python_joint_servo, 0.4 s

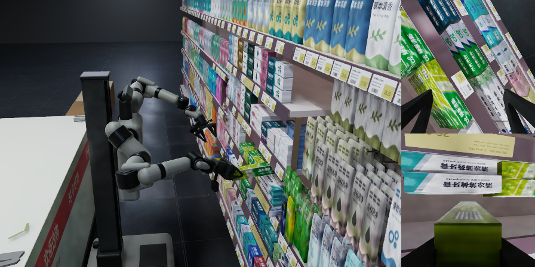R joints 45 95 71 -134 -74 -27 -11, 532 -264 673, 87 25 -43, -27 96 1, 33. L joints -68 86 -65 -130 -8 -3 -43, 465 172 681, 44 -33 -83, -66 51 -55, 76. Torso joints 381. Camera 172 -1780 1429, 11 93 -34, 99 -12 0
right.servo_j([0.780, 1.666, 1.234, -2.339, -1.284, -0.479, -0.201])
right.gripper.move(0.033)
left.servo_j([-1.184, 1.504, -1.131, -2.262, -0.148, -0.057, -0.745])
left.gripper.move(0.076)
torso.move(0.381)

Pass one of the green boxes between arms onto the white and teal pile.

right.servo_j([0.749, 1.900, 1.130, -2.187, -1.193, -0.330, -0.271])
right.gripper.move(0.000)
left.servo_j([-1.189, 1.504, -1.135, -2.264, -0.145, -0.057, -0.744])
